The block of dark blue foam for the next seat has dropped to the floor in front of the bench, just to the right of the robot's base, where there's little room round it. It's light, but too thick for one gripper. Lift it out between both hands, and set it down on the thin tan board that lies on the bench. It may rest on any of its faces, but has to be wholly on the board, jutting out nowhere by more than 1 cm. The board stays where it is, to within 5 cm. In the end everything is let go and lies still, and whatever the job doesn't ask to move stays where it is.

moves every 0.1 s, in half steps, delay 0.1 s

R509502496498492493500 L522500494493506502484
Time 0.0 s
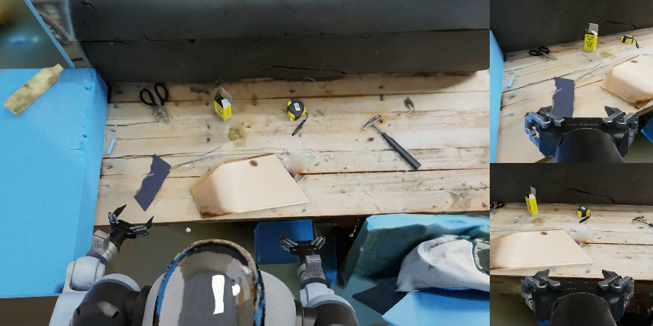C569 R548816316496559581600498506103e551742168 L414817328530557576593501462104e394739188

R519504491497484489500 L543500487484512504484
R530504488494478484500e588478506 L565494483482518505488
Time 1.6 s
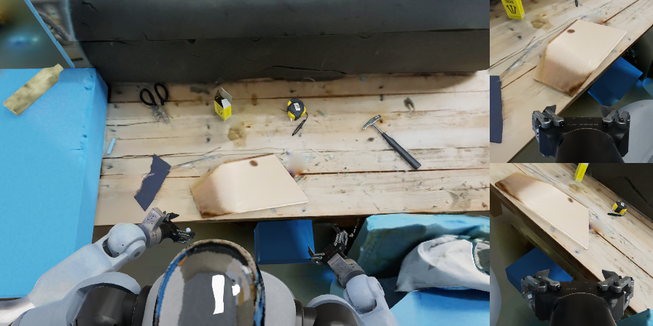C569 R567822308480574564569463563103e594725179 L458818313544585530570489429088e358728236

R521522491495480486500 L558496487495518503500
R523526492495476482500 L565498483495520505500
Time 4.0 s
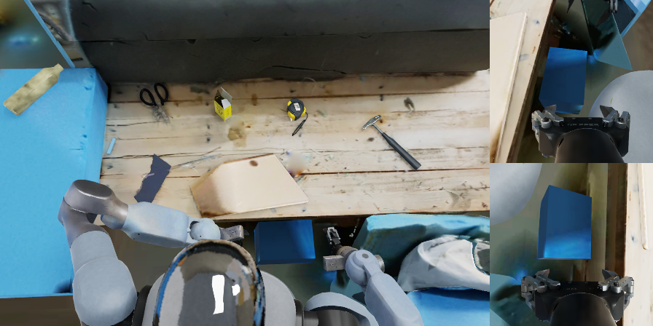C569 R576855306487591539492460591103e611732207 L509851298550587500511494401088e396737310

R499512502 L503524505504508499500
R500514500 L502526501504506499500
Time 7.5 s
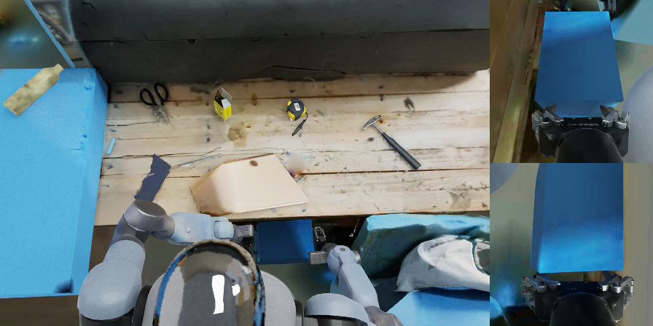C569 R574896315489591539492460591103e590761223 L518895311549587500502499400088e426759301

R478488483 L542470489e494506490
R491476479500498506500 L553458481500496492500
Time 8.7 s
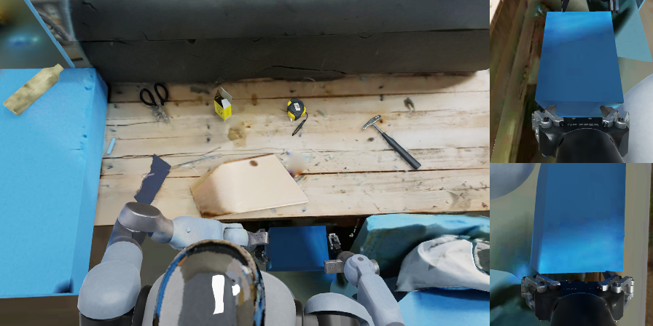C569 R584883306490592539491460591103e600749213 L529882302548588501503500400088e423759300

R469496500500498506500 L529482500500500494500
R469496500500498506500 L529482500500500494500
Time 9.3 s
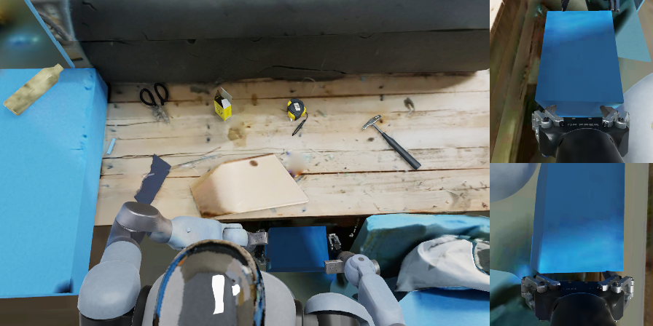C569 R584878306490592538492461592103e603745212 L529878302548588501503500400088e420758301

R470406502502498507500 L533388501500500492500
R468398502501496504500 L531382500500500492500
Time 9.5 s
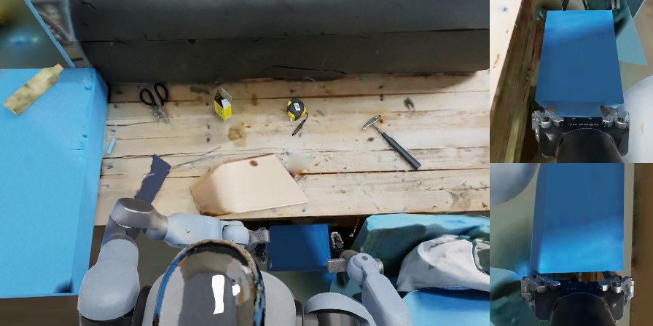C569 R585870306490592539492460592103e607740210 L529869302547588501503500400088e417755303

R466396501501496504500 L529378500500500492500
R466390503502496507500 L531374500500500492500
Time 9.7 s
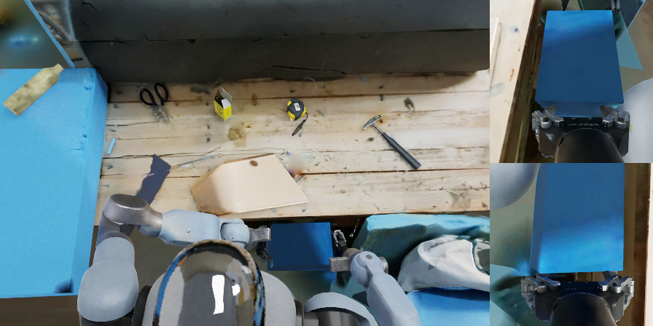C569 R585860306490592538492461592103e611733208 L529859302547588501503499400088e413752305

R466388501502496507500 L529370500500500492500
R466382501502496507500 L529364500501500490500e484448543
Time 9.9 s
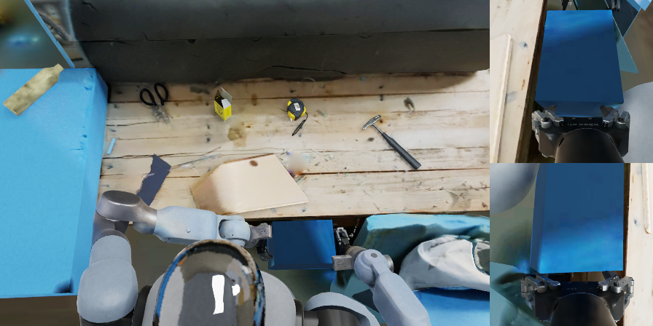C569 R585849306490592539492460591103e615724208 L529849302547588501504499400088e410749307

R463376498500496506500 L529360500501500490500e499416570
R461374498500496506500 L527356501502504492500
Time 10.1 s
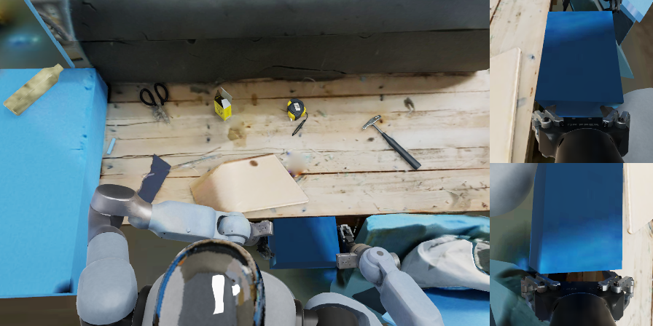C569 R586838306491592539493460592104e619713208 L530837302548588501505498400088e409742313

R457372496500494506500 L525356501504504493500
R458372495500494506500 L523356498502502492500e513390564
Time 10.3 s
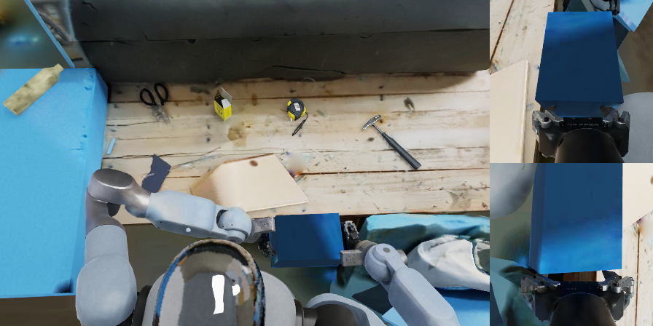C569 R586826307491592539492460591104e621705207 L530824303548588501505498400088e410732319

R455372492500494508500 L521358498502504492500e515384558
R444376514502494509500 L510364517504504493500
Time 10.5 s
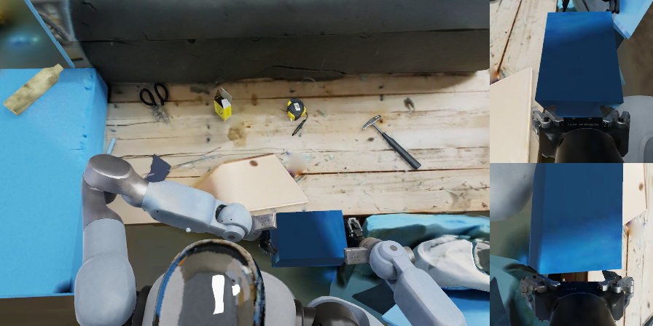C569 R585814306491592538493462592104e619702202 L530812302548588500504497400088e410722325

R429382532504494507500 L495372534504502493500
R417416545504492507500 L481406545504498493500e460402510
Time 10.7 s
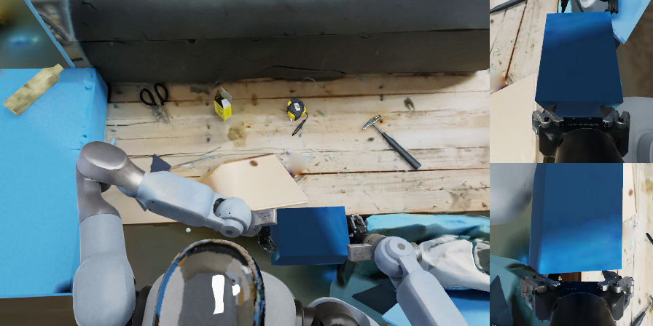C569 R583803308491592538493462592104e618702199 L527802304548588500504498400088e408711327

R411448552504490507500 L476440549504498493500e459418499
R408466547500488506500 L473460546502496492500
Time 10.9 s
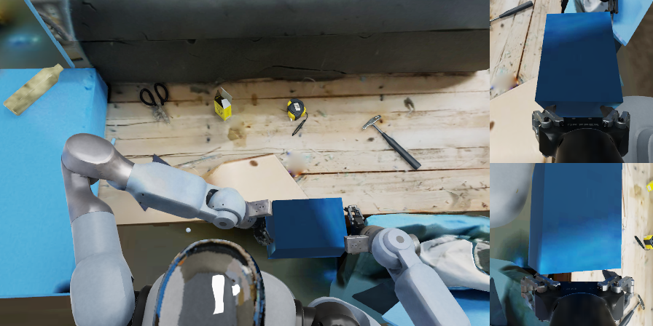C569 R578798314491592539492460591104e620701205 L522797309548588501505499400088e403703327

R424476529500490506500 L490468530502496492500
R424486529500488506500 L490476528502496492500e481452495
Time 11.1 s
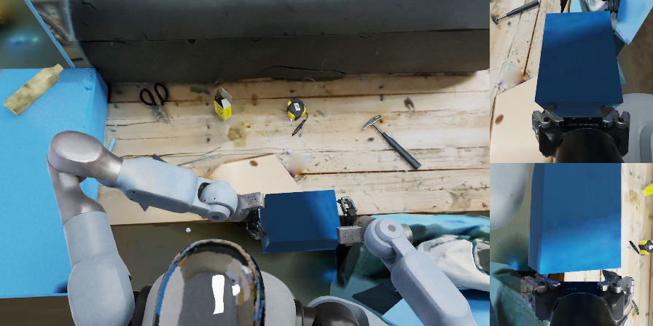C569 R574796319490591539491460591104e624698214 L518796313547588503507500400088e399699326

R416494535500488508500 L482482534500496492500e477442494
R411492544500486508500 L477480546503496490500
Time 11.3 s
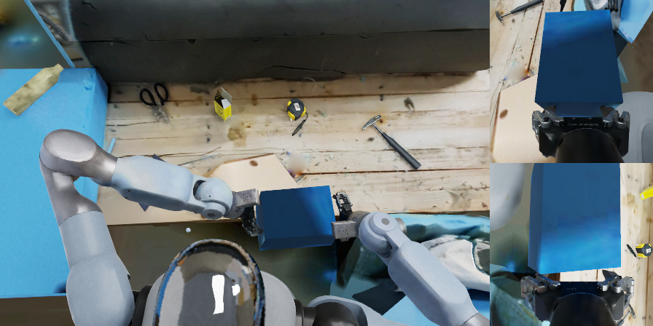C569 R569796324489591539489459591104e626692225 L514796316547588503508499400088e396694325

R429494524500488506500 L493480533503496490500
R431496524498488506500 L493480531500496492500e488460492
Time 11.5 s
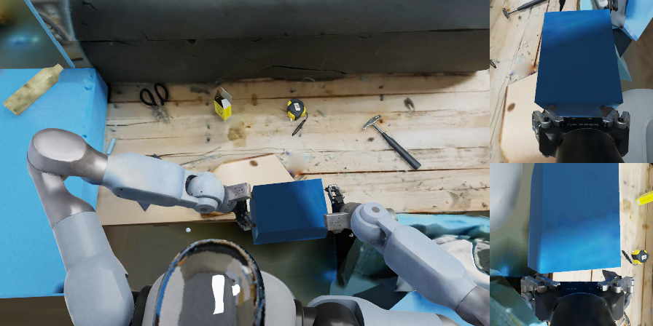C569 R565796329488591540487459590104e627686236 L509796320547588505510500400088e393691324

R421500530498490508500 L486482536500496492500e486450490
R415494543500486506500 L480480549505494491500
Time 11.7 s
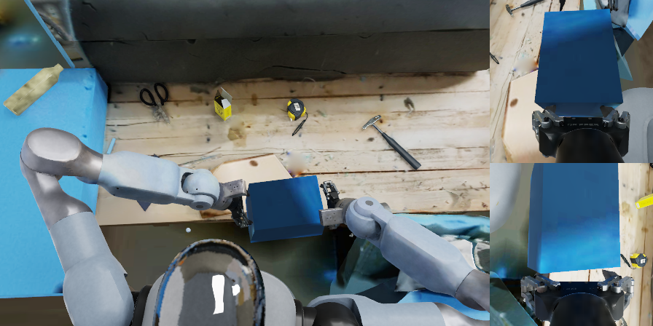C569 R561796333487591539486459590104e626681247 L505797324547588505512499401088e391687322

R429496524498488506500 L493480533503496490500
R428496526498490506500 L495482534503496490500e490468491
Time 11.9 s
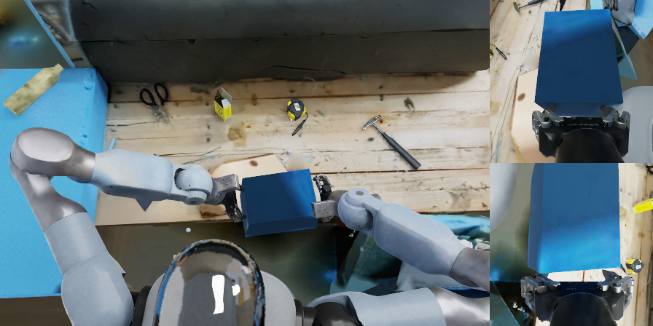C569 R556796337486591539484459590104e624678256 L501797327547588506514500401088e389684321

R423498532498490506500 L486482542502496492500e489462489
R412494542500488506500 L477482552502496492500
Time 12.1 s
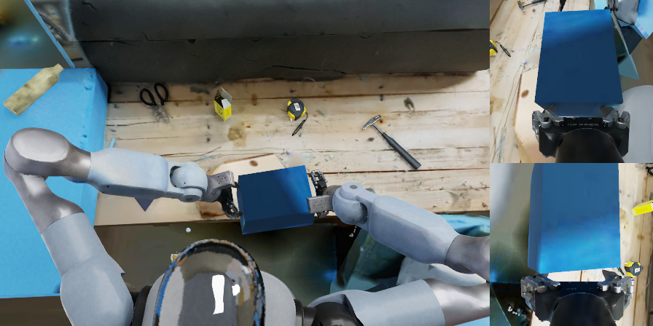C569 R552797341486591539483459590104e622676264 L497797330546588507515500401088e387682319

R428494526500490508500 L493480540503496490500
R428500526500490508500 L491484539503498490500
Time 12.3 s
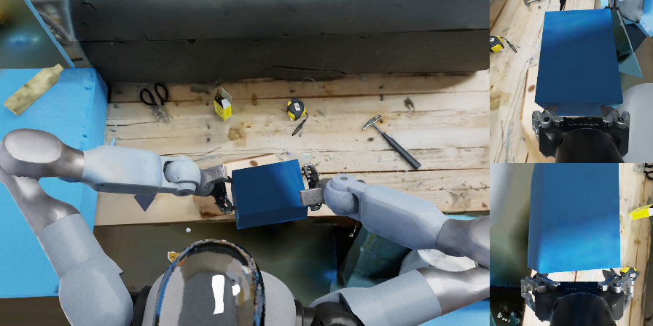C569 R548797346486591539482459589104e620676271 L493798334546588508517500401088e385680318

R419506531498492508500e460492578 L483488545502500492500e487480488
R410502541500490506500e451492588 L474490555504498493500e487480486
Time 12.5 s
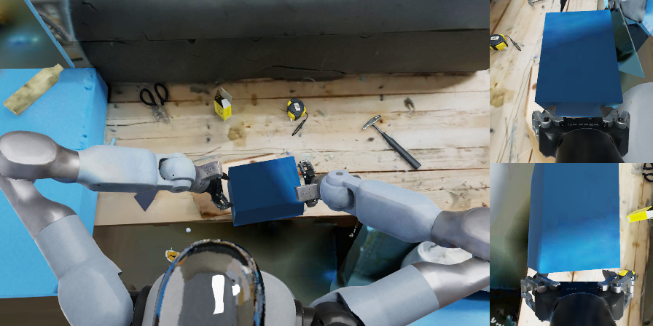C569 R544798350485591538482459589104e616675277 L489799338547588507517499401088e383679316

R431498524500492506500 L493486540504498493500
R435506517498494506500 L499492535502500492500
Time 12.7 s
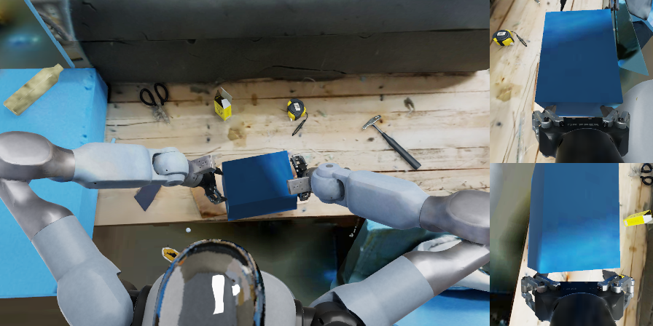C569 R540799354484591539480458589104e613675284 L485799342546588509518500402088e382678315

R433512519498494506500 L497496534502502492500
R430510522500492506500 L494498536502500492500
